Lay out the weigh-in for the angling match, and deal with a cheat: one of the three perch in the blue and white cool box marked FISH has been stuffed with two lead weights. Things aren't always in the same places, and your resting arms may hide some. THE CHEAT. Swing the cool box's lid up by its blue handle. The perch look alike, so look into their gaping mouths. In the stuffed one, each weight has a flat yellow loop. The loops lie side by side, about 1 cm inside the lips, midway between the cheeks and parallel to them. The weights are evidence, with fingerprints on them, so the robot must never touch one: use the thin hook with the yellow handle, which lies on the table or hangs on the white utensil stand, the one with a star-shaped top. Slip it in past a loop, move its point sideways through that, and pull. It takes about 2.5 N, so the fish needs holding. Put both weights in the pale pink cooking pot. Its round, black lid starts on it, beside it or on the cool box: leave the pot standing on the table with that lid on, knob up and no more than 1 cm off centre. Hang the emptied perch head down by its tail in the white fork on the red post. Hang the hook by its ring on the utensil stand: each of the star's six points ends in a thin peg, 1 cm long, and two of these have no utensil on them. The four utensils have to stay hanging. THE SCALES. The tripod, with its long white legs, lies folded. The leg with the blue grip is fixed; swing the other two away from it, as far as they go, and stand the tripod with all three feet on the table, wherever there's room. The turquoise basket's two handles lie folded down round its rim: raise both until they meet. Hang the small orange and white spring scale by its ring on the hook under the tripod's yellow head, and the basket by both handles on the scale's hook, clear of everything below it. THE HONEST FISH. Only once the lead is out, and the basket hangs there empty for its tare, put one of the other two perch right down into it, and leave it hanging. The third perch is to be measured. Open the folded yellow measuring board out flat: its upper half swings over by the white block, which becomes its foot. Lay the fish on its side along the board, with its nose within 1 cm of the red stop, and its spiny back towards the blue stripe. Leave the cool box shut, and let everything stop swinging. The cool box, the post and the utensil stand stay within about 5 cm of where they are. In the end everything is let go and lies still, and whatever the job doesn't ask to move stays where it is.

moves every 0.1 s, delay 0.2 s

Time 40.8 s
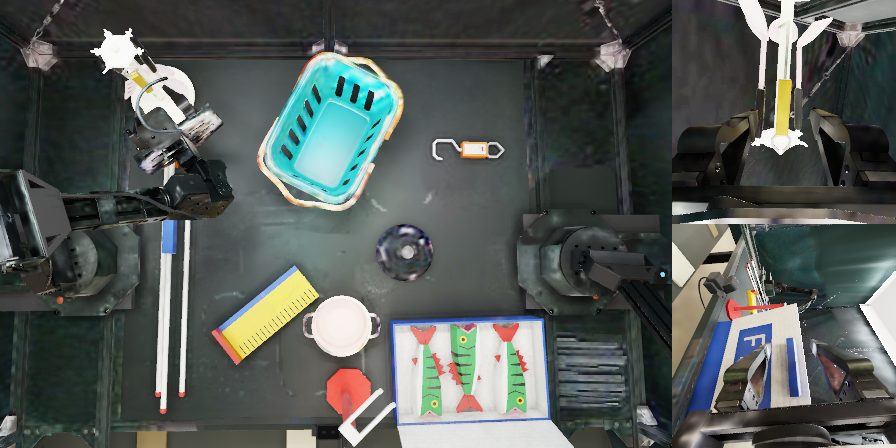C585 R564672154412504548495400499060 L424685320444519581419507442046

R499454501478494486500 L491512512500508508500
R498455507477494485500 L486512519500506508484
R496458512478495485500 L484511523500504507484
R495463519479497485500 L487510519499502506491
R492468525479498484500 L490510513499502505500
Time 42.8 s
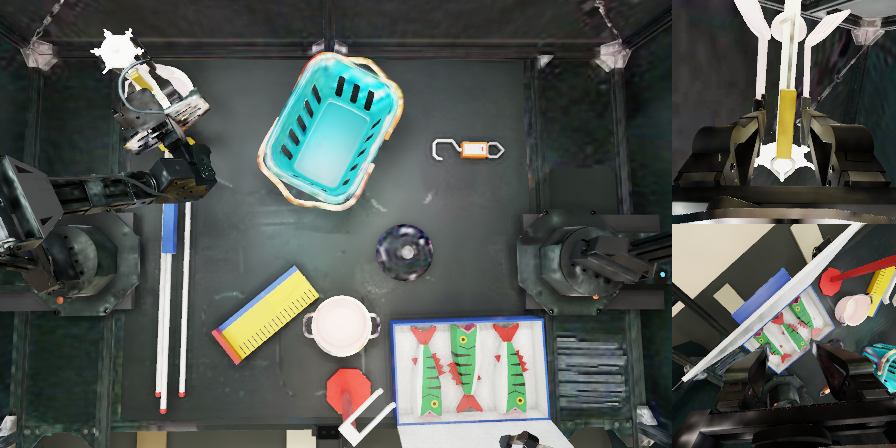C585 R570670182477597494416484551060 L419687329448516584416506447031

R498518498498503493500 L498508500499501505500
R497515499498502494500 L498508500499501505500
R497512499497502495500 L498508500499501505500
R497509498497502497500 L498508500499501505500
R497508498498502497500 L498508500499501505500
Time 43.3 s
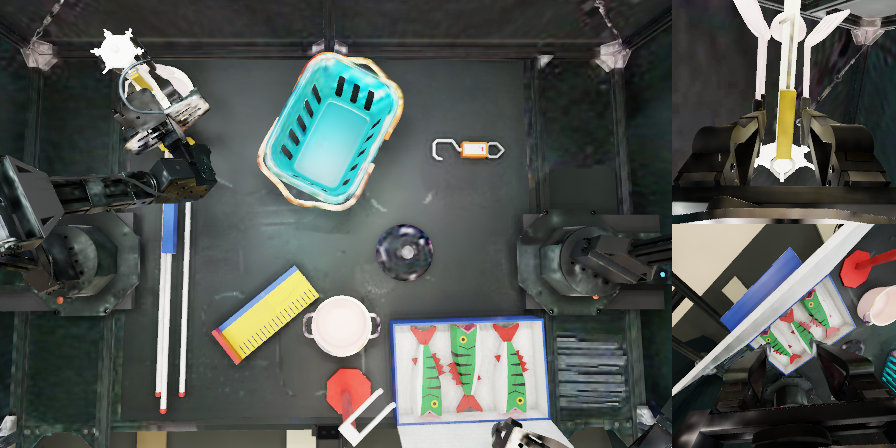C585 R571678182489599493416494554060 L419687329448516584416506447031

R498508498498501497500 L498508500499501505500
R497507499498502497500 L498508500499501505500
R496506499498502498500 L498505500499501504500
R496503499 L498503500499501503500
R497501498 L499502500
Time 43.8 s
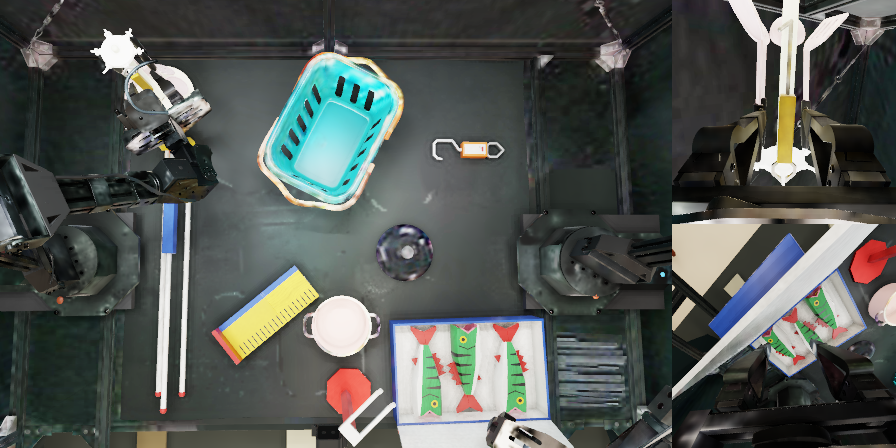C585 R571682183493599492417498555060 L419688329448516584415503447031

R497499498 L499502499
R497500498 L499502499
R497500498
R497499498
R497499498
R497499499
R497499499
R497499498
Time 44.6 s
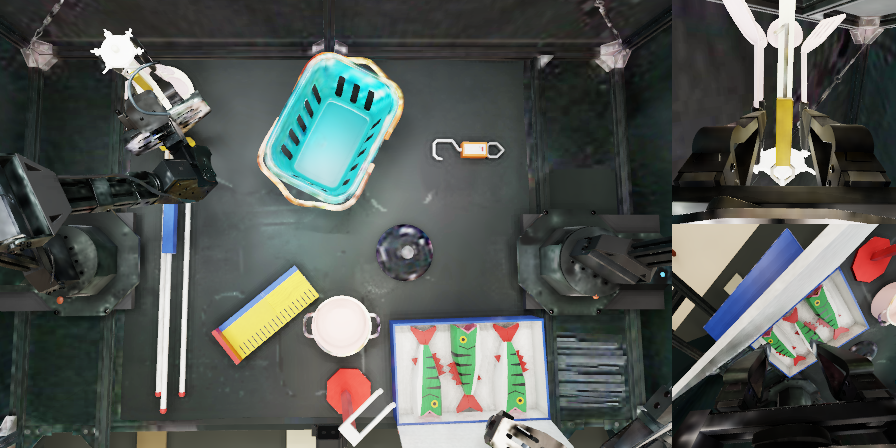C585 R571683183493600493417499556060 L419689329448515584415502447031

R497498498
R497498498
R497498498
R497498498 L500500500500500500476
R497498498 L500499500500500500476
R496499498 L500500500500500500487
R497498499
R498498499
R499498499
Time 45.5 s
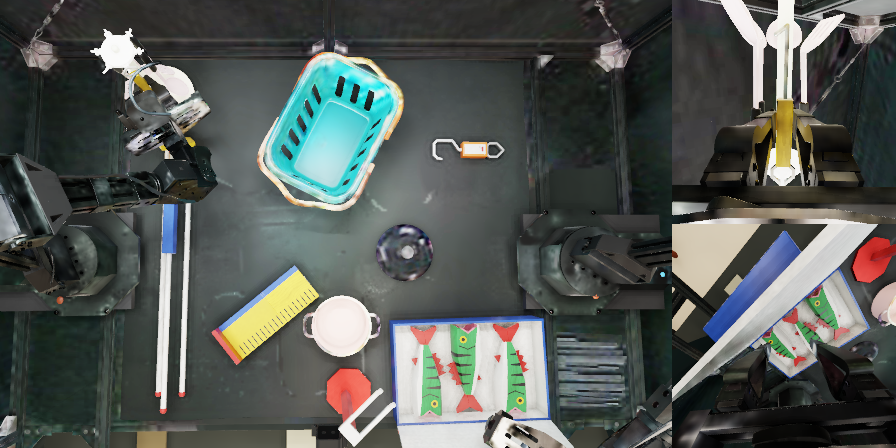C585 R571683183493599492417499556060 L419689329448515584415502448009

R496495501498508500500 L500498500
R493493503497516500500 L500495500
R492492506496521499500 L500493499
R492490506496522500500 L499492499
R493491506496522499500 L503493494
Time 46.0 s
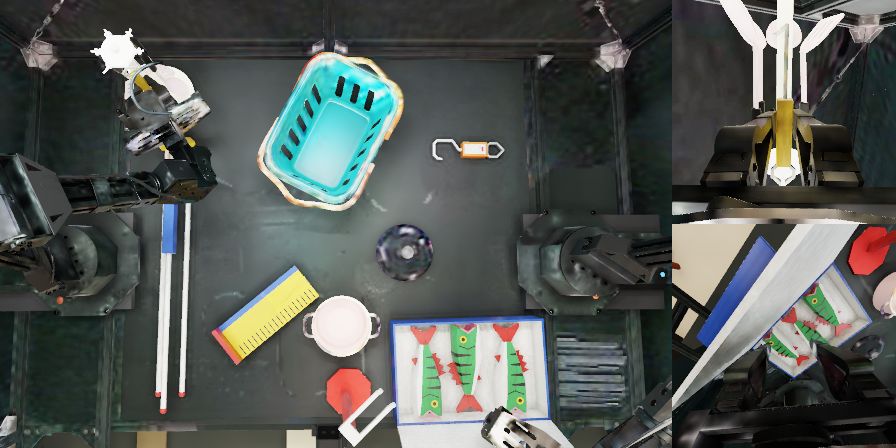C585 R569682184493599491427501568060 L419688329448515584415501448009

R493493505496522499500 L506495489
R494495505497522498500 L510496486
R494497505497522498500 L511496485
R495498505497522498500 L511496486
R495499505498522498500 L512496486
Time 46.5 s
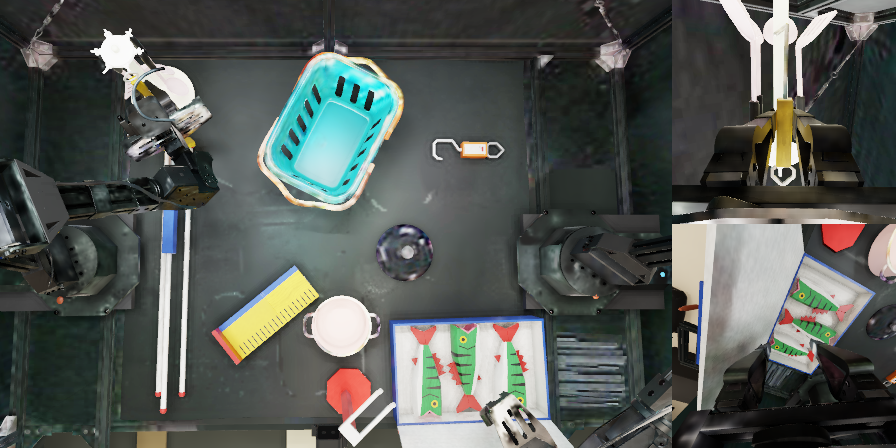C585 R567681186493599490455505589060 L420687325448515584415500447009

R496501505498522497500 L510496491
R496503504498522497500 L506497496
R496505504499522497500 L504498499
R495506505500522497500 L504498500
R495508504500522496500 L504498500
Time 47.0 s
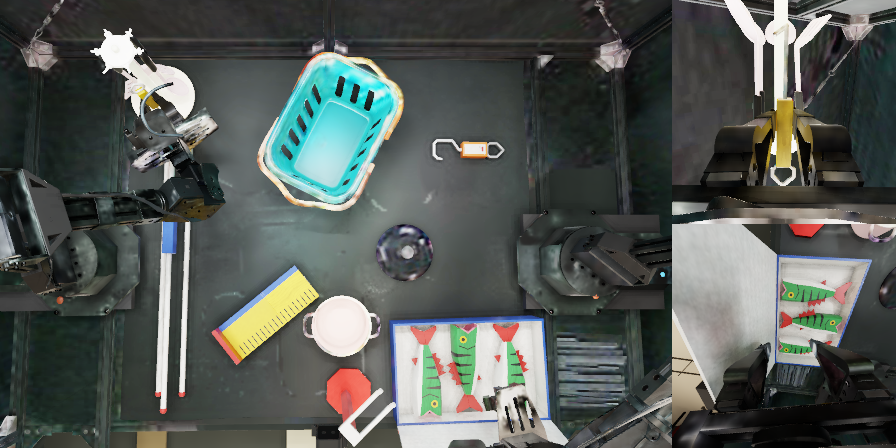C585 R565681187493599490485509598060 L422687322448515584415500448009

R495508504500522496500 L504498500
R495509503501522497500 L504498500
R495509503501522497500 L504498500
R495509502501521497500 L503498500
R494509502501521498500
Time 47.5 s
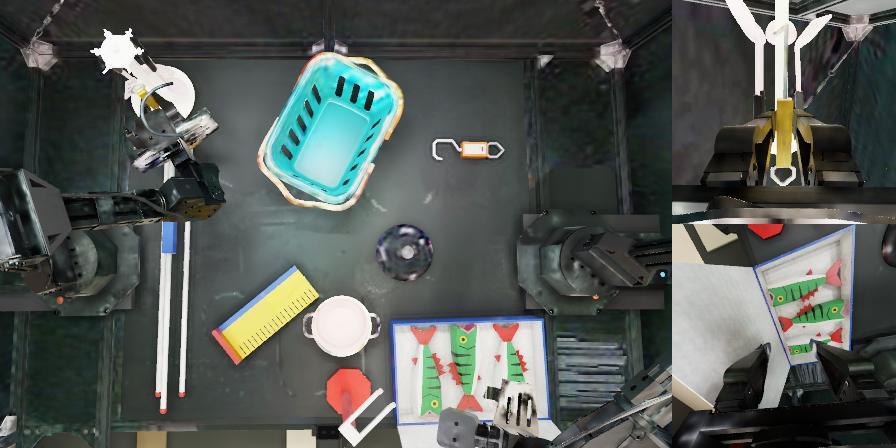C585 R563684188495600492524509597060 L423687322448515584415501447009

R493508502502522498500
R492508501502522498500
R491508501502522499500
R491507500501521500500
R491507500501521500500
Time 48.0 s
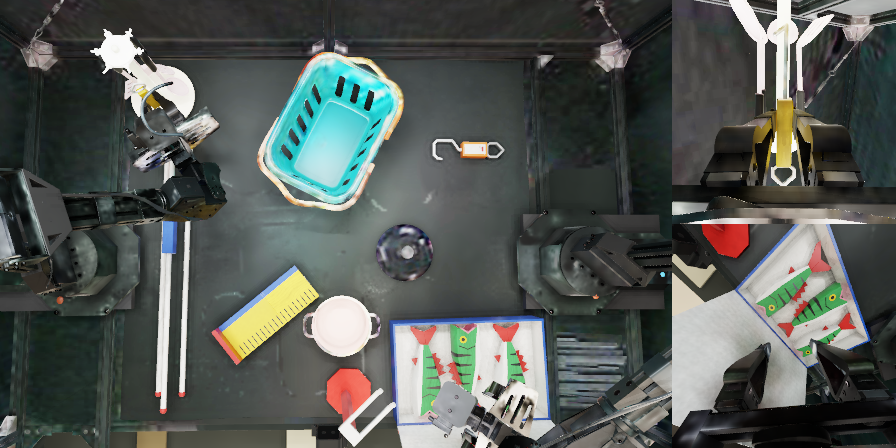C585 R561689189497600497556505583060 L423687322448515584415501447009

R490507499501522500500
R490508500501522500500
R490508500501522500500
R490508500501522499500
R490508501501522499500
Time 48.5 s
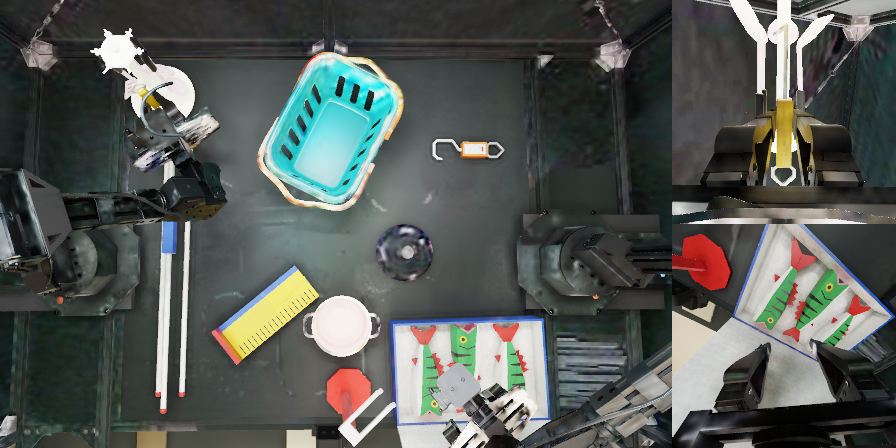C585 R558693188497600500581503559060 L423687322448515584415501447009

R491509502501522499500
R492509502501522499500
R493510503500521499500
R494510504500521499500
R491513504500521498500
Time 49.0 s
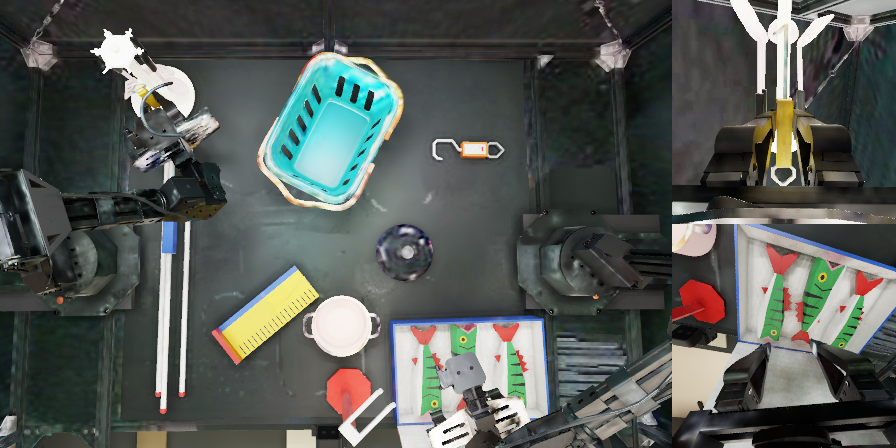C585 R555697189499600502596500527060 L423687322448515584415502447009

R489516505500519498500
R492513504500513498500
R491509503500506499500
R491507501
R490506501
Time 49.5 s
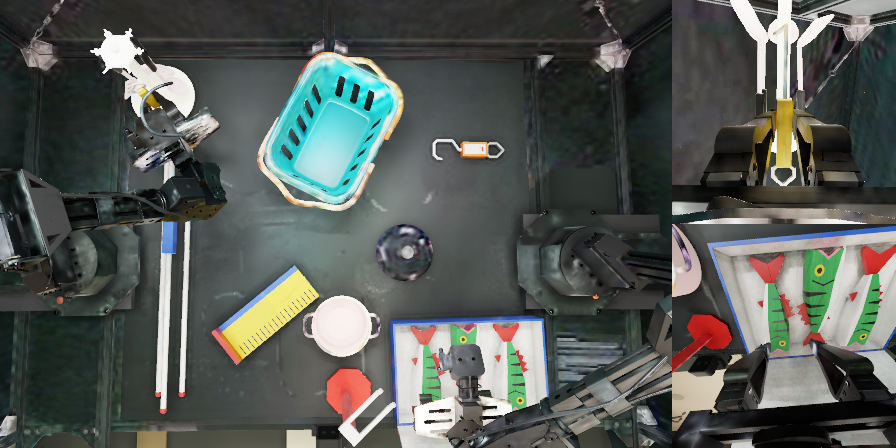C585 R552703190502600502600498504060 L423687322448515584415502447009

R490505500
R491504500
R492503500
R492503500
R492503499
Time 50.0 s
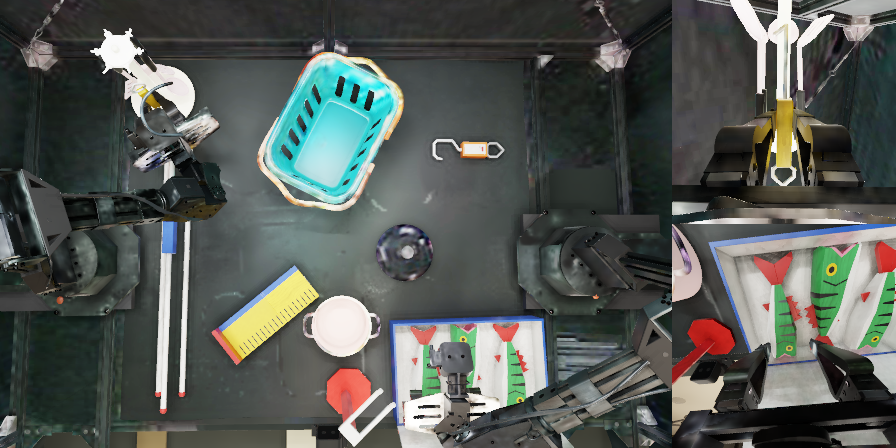C585 R549706190503600502600497503060 L423687322448515584415502447009

R494501500
R496499500
R497498500
R498498499
R498498500
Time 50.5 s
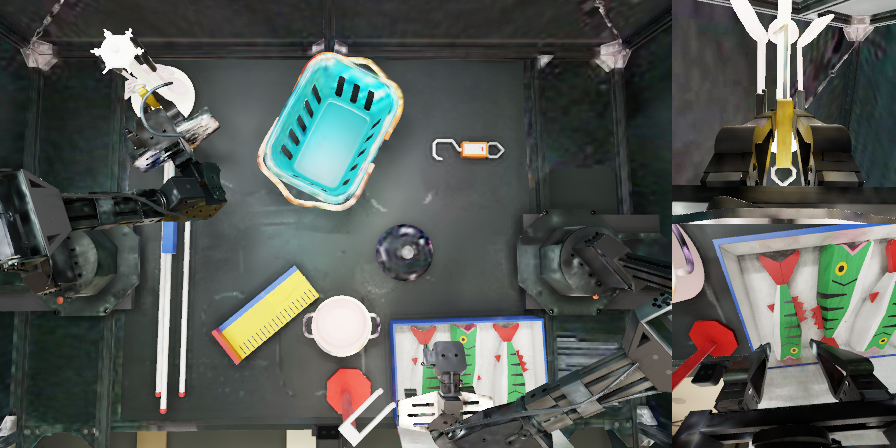C585 R547708190503600502600497503060 L423687322448515584415502447009

R498498500
R498498500
R498498500
R498498500
R498498500
R498498500
R498498500
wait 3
R500509500
R500517500
R500517501
R503518502
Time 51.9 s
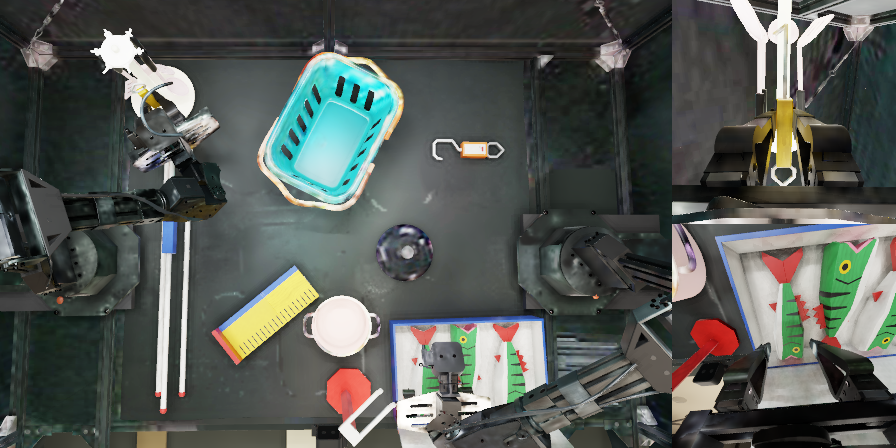C585 R546709190502600501600498503060 L423687322448515584415502447009

R503516503
R503516503
R503514503
R503513503
R503510503
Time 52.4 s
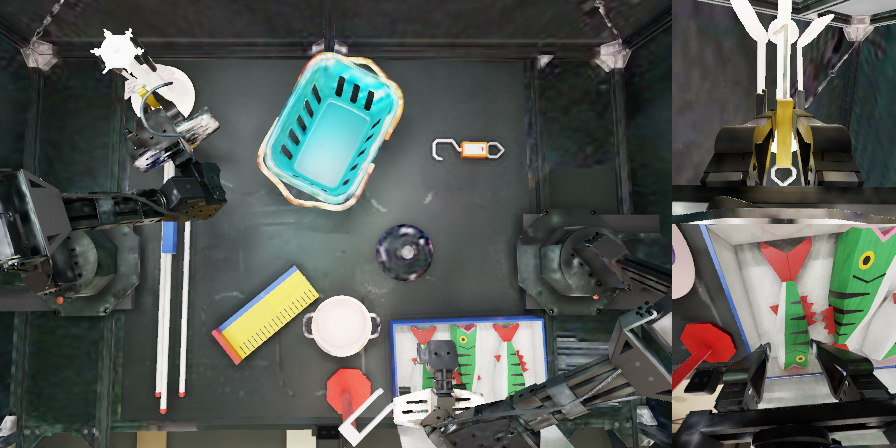C585 R546715190501600501600498503060 L423687322448515584415502447009

R504509504
R504510504
R503510503
R503508503
R503505503
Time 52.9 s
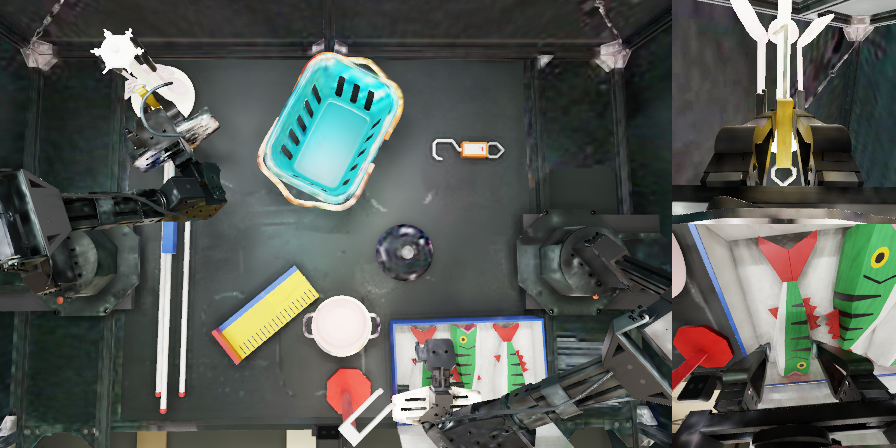C585 R545718189501600501600499503060 L423687322448515584415502447009

R504503503
R504503503
R503503504
R504503504
R504502503
R504502503
R504503503
R504503503
R504502503
R504502503
R504502503
R502502502
R501500501
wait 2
R500501500
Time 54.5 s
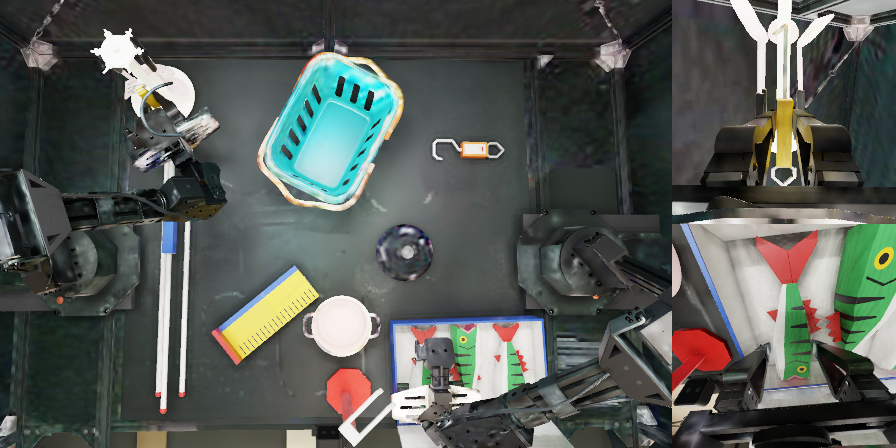C585 R546719190502600502600498503060 L423687322448515584415502447009

R502502500
R501501500500501501476
R502501500500501500476
R503501501500500500485
R503501501500500500485
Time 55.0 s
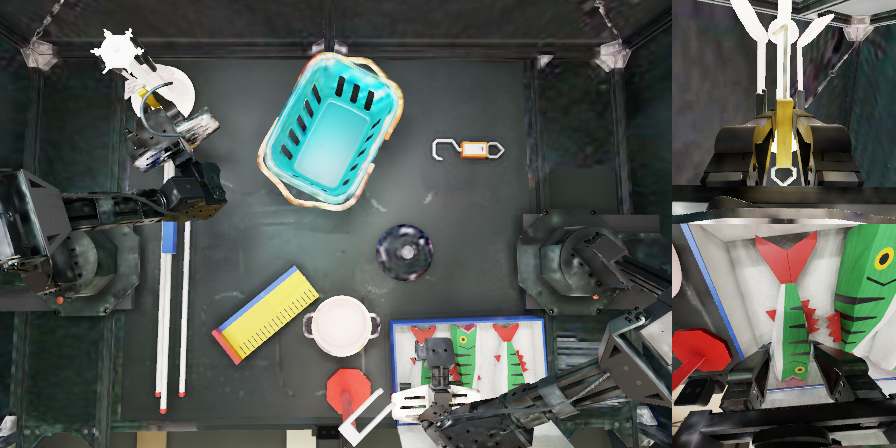C585 R546719190502600502600498503052 L423687322448515584415502447009

R502501500500500500485
R504478501 L509488499496507499500
R506455503 L520476499492515499500
R516440508498500501490 L526469496491520498500
R523437513497501503490 L526468494491521499500
R515443523491504505490 L524468492491522500500
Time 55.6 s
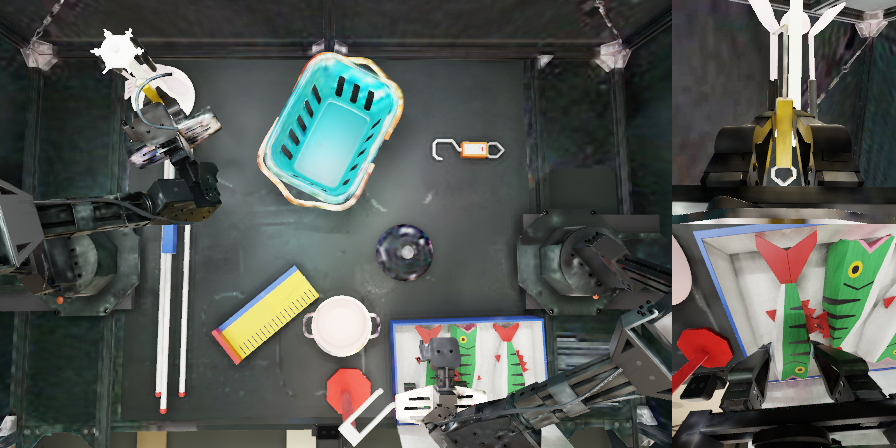C585 R548709192503600502600497503052 L429679321460522589409499459009

R503450530485506507490 L523468491492522500500
R491458535482508508490 L520469489493522501500
R486463537481510509490 L520470487493522502500
R485469534480510509490 L518471485493523502500
R484473532480510508490 L518471484494522502500
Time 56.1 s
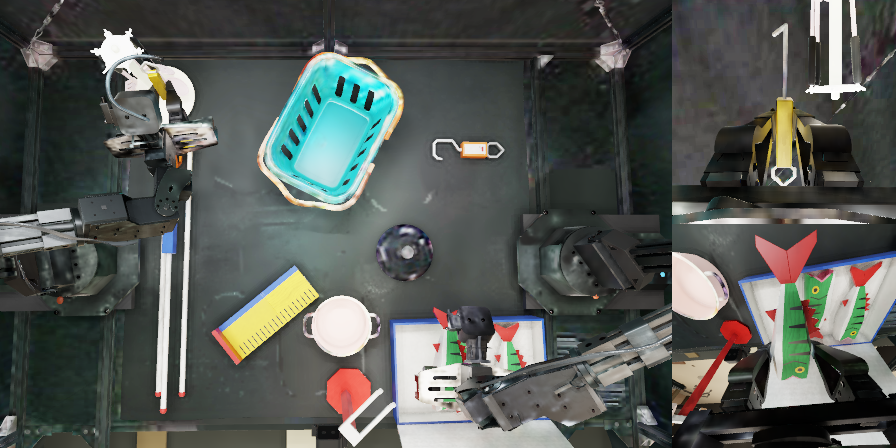C585 R548687204493598482600506494052 L438664317491534594400494492009

R482478531481510507490 L517472483494522501500
R480480530481510507490 L516474483495521501500
R485486520486507506490 L513481488496515500500
R483487518487507506490 L513483487497514500500
R480487519486507507490 L513482485496517501500
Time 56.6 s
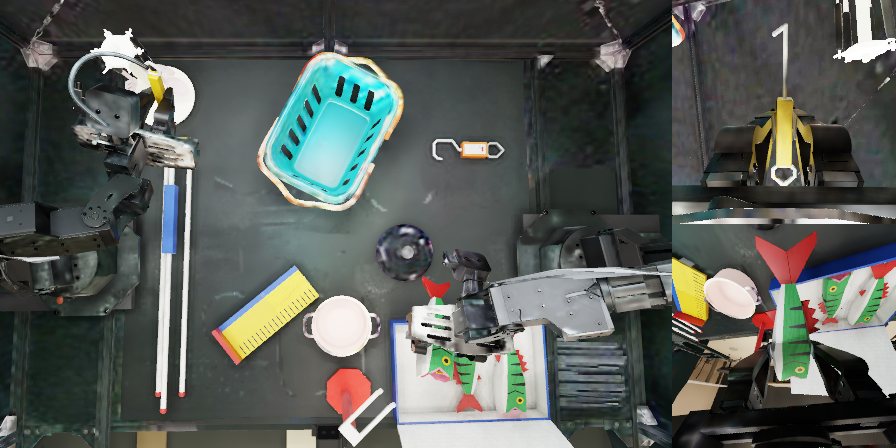C585 R540678218479589459597513478052 L443652310518542589403491523009

R482489519488507505490 L512483487497515500500
R479490522487508505490 L512483486496514499500
R475489522486508506490 L512483484496516500500
R475489521487507506490 L512484486496515500500
R473487522487507507490 L512484486496514499500
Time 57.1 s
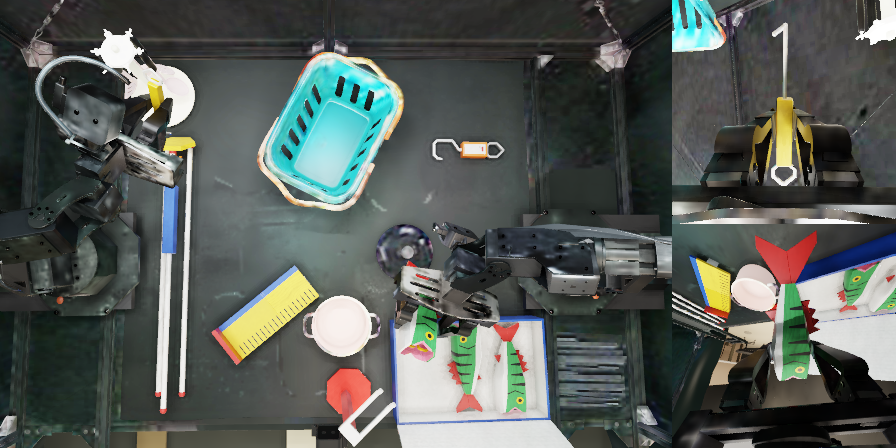C585 R532674226468577445593516467052 L446646304536547580412490546009

R471486523486507508490 L511482485496515498500
R472486522487507507490 L510484486496514498500
R470486524487507508490 L512482485496514497500
R468485523486507508490 L513482484496515497500
R470485521487506508490 L512483485496514497500
